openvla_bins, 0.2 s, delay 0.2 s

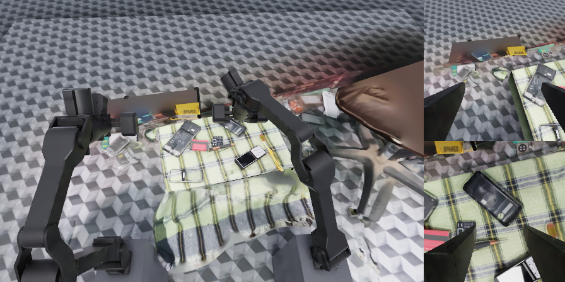R 92 -77 939, -5 20 98, 100 -1 5, 52. L -291 -61 763, 2 -25 97, 100 -2 -3, 86. Camera 862, -3 -54 -84

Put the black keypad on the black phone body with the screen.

114 141 138 123 132 126 157 128 128 128 128 128 128 255
